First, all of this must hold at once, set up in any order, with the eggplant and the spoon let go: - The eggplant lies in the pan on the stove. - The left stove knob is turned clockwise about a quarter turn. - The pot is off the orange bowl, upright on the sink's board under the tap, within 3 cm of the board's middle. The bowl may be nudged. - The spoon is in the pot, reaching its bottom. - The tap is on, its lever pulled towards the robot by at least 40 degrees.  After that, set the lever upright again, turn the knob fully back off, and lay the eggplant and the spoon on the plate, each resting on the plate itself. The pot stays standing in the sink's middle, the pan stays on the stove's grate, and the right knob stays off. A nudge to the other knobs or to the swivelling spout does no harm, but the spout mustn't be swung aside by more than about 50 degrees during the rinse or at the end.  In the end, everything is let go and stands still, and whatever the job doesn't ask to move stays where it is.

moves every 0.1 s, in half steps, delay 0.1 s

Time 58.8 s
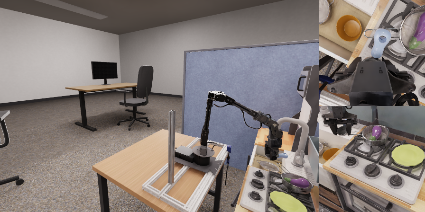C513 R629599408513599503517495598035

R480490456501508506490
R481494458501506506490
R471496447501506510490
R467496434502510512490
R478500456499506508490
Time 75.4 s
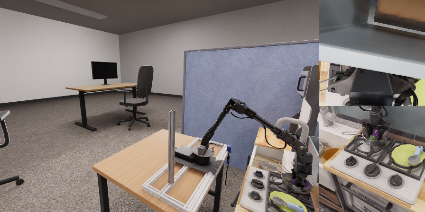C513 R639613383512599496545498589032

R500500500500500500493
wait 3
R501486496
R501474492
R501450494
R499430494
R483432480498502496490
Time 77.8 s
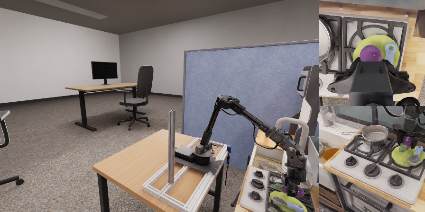C513 R614605363512599493554500584032

R500520502
R500518502
R500518502
R500518502
R498518502
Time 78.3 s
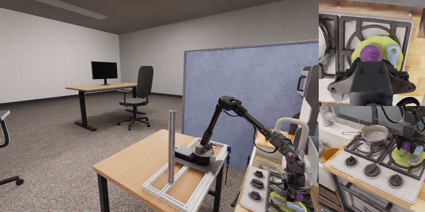C513 R614609363512599493554500584032

R500512502
R500506502
hold
hold
hold
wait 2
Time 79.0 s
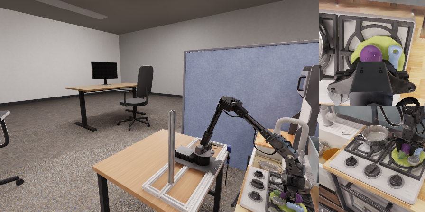C513 R614611363512599493554499584032

hold
hold
R500500502500502500514
R500500502500502500508
hold
hold
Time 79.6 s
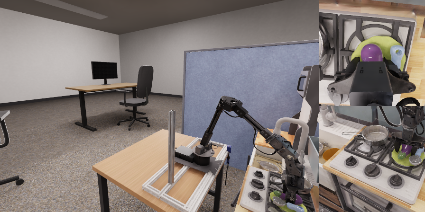C513 R614611363512599494554499584040

hold
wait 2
R500462500
R500426500
R487412510
R478408519
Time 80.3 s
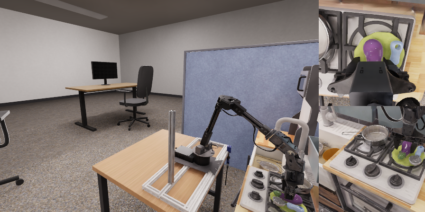C513 R613605364511599496554498584040

R464422535
R453432542
R446440547
R446440549
R465462529
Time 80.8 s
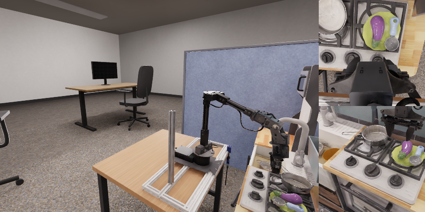C513 R604587374513599494554498584040

R487486510
R494498503
R494500501
R496498501
R496498501
hold
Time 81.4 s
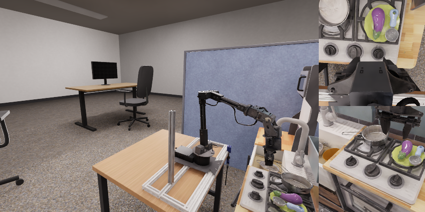C513 R601583376513599493555498583040

hold
hold
hold
hold
hold
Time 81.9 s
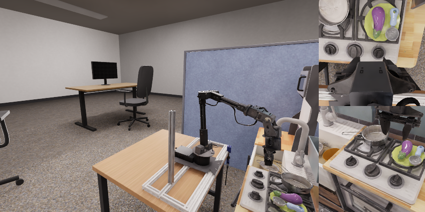C513 R601583376513599494555498583040

hold
hold
hold
hold
hold
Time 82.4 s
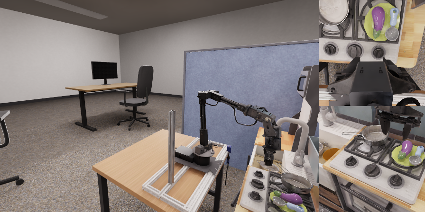C513 R600583376513599494555498583040

hold
hold
hold
hold
hold
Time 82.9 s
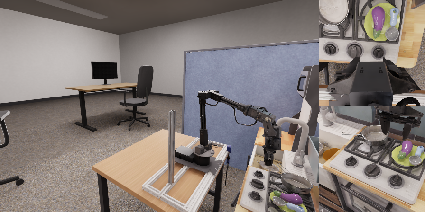C513 R600583376513599494555498583040

done
